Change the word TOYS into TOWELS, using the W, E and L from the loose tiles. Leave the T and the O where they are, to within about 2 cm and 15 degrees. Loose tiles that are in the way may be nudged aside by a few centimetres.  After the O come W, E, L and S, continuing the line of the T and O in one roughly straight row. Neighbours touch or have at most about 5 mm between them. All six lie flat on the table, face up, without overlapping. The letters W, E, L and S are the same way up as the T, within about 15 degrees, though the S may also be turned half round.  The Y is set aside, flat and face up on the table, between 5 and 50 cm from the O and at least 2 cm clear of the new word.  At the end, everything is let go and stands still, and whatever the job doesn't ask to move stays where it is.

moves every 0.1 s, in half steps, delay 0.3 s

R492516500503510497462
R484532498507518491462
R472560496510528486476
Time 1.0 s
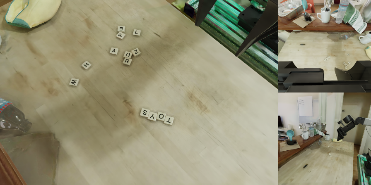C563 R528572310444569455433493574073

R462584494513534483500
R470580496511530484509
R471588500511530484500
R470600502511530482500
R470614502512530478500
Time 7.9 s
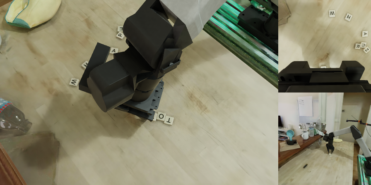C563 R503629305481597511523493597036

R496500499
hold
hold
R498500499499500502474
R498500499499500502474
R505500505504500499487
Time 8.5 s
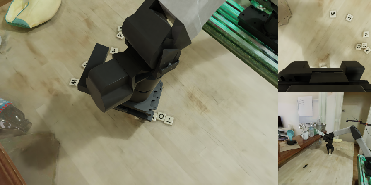C563 R502629304480597511523494597035

R505500505502500499495
R505500505502500499495
R505500505502500499495
R505500505502500499505
R503500505
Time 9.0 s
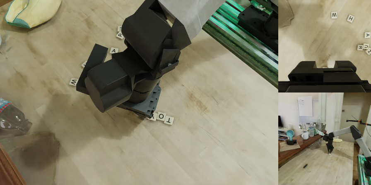C563 R501629304479597510523495597015

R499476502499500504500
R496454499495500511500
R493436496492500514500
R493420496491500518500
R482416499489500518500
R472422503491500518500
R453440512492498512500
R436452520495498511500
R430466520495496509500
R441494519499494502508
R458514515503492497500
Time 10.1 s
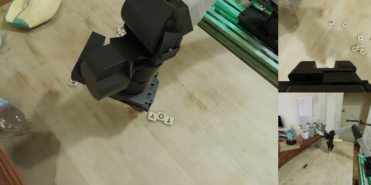C563 R498623305475596508524498597009

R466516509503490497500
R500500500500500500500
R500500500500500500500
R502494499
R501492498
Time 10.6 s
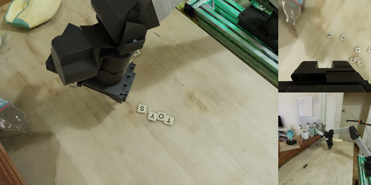C563 R488625310476596510525496597010

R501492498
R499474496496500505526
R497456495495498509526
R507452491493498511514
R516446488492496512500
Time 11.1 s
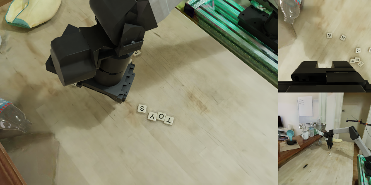C563 R488625310476597510525496597016

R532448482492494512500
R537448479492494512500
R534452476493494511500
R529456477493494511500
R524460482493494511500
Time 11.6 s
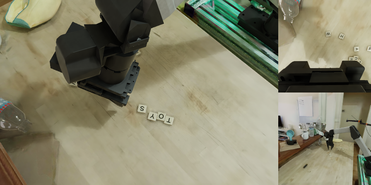C563 R490624310475596510525496597036

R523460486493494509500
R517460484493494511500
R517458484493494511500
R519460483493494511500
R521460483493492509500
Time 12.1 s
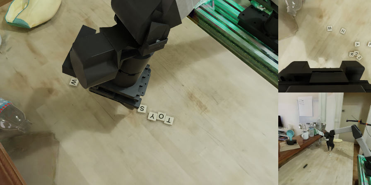C563 R495623308475596509522497598036

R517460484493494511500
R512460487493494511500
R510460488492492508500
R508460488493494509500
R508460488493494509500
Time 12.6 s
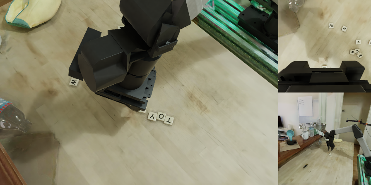C563 R498623307474596508520497598036

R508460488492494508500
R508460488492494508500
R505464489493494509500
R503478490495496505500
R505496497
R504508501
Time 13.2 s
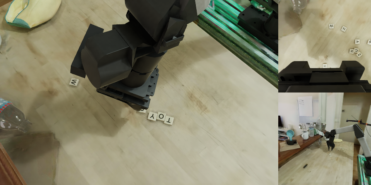C563 R499620307472596506519499598036

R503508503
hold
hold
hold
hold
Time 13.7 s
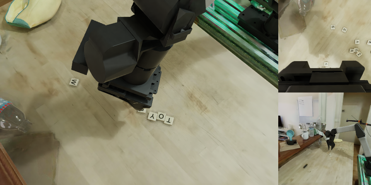C563 R499618306470595504517501599036

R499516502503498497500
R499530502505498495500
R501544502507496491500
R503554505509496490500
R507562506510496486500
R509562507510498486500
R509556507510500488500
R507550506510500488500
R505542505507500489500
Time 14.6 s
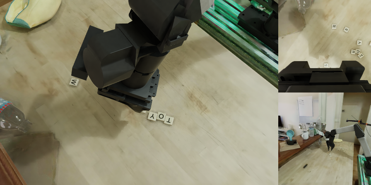C563 R499621306472596505515500599036

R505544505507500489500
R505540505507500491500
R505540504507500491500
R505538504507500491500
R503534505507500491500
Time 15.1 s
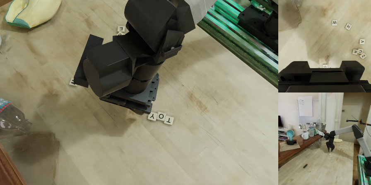C563 R500625306475597507514497599036

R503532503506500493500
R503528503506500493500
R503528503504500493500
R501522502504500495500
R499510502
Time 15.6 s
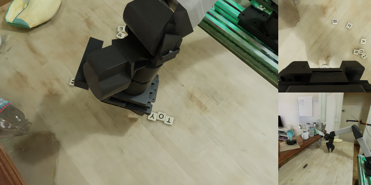C563 R500627306476597508514496599036

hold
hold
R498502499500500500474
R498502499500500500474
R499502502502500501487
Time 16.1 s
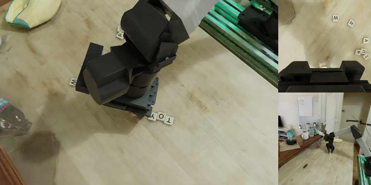C563 R501629307478597509514494599036

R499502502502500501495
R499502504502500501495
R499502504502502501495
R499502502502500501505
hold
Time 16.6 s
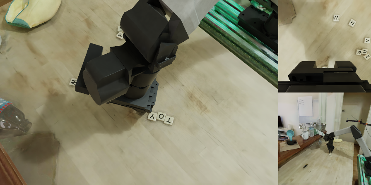C563 R501629306479597508514495599015

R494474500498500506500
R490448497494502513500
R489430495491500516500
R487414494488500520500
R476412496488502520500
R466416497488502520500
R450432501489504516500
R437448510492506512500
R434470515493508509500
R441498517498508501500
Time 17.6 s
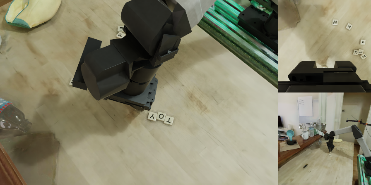C563 R499625306475597508514496599015

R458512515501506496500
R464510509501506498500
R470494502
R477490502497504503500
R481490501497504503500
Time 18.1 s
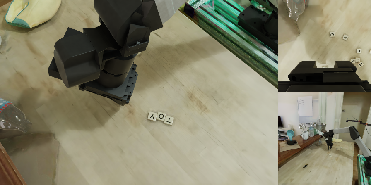C563 R489625309476597509519495598015

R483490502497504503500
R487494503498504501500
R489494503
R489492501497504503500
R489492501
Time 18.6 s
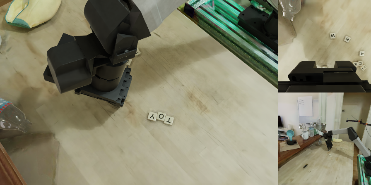C563 R487628310478597511519493598015

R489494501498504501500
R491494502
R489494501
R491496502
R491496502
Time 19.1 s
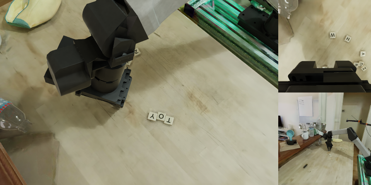C563 R487629310479597512520492598015

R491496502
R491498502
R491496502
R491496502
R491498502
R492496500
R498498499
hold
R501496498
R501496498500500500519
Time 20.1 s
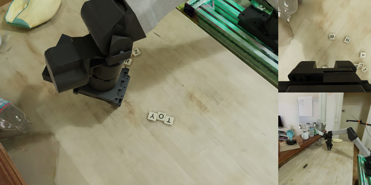C563 R486629310479597511521494598015

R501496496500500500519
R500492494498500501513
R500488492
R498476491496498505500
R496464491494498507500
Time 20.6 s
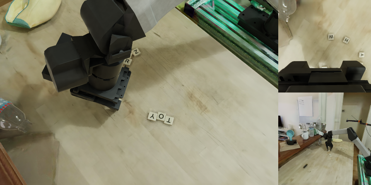C563 R486629311479597512522493597036

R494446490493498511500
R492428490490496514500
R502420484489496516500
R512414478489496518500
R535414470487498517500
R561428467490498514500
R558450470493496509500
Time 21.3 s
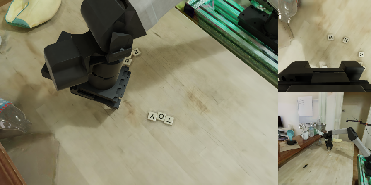C563 R485627311477597511523495597034

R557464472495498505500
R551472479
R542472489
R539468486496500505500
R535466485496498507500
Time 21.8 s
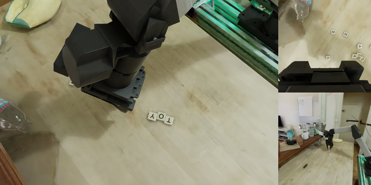C563 R493621305472596506523500597034

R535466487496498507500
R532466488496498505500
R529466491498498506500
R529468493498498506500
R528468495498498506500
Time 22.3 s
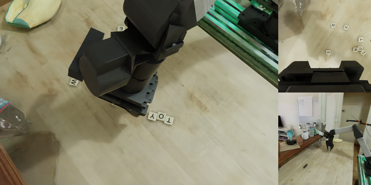C563 R498621303472596506524501597034

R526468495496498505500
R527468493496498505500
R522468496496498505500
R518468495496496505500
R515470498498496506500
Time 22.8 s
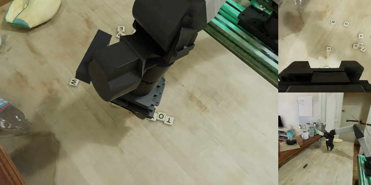C563 R501621302472596506525501597034

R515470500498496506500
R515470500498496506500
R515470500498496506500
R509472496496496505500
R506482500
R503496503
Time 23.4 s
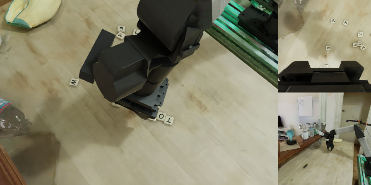C563 R503620301472596506525501597034

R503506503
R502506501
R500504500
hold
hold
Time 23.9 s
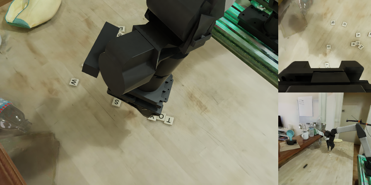C563 R504616301470595504524503597034

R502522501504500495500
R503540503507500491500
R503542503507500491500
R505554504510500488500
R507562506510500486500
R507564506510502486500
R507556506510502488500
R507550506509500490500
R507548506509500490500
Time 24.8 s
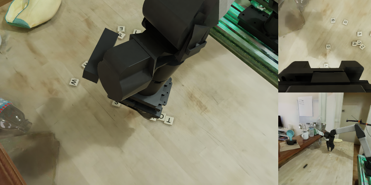C563 R504620301472596506524501597034

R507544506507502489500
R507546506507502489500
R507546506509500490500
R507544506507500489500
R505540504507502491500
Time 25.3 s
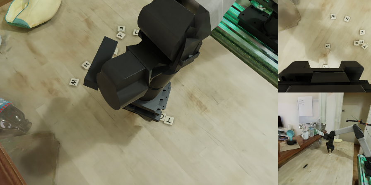C563 R505624302475597508524498597034

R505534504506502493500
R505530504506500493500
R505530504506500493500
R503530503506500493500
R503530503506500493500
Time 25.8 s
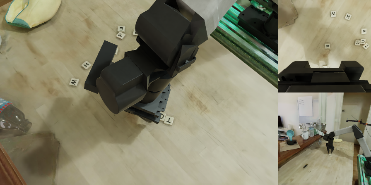C563 R505626302477597510524496597034

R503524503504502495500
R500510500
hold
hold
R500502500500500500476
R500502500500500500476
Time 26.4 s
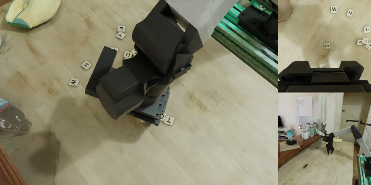C563 R506629302479597511524494597034

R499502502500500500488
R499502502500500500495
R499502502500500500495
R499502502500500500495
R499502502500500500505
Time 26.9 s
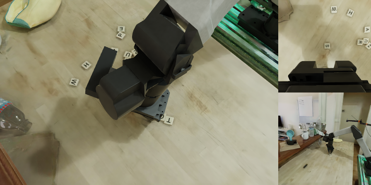C563 R506629302479597511524494597015

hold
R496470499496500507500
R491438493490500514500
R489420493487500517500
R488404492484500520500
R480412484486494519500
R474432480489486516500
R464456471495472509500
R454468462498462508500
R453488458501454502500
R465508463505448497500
